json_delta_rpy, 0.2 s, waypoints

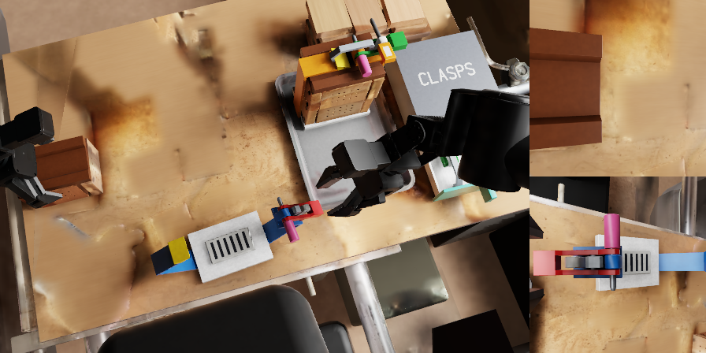R 311 -210 114, -4 61 -79, 100 7 0, 42. L 507 241 54, -1 -43 -90, -100 2 1, 105. Camera 118 -40 932, 30 -8 -95, -27 -96 0

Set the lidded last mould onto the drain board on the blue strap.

{"right": {"position": {"x": -0.2, "y": -0.1, "z": -0.2}, "rotation": {"roll": 0.0, "pitch": 0.1, "yaw": 0.0}}, "left": {"position": {"x": 0.0, "y": -2.4, "z": -5.9}, "rotation": {"roll": 0.2, "pitch": -0.1, "yaw": -0.2}, "grip": 0.94}}
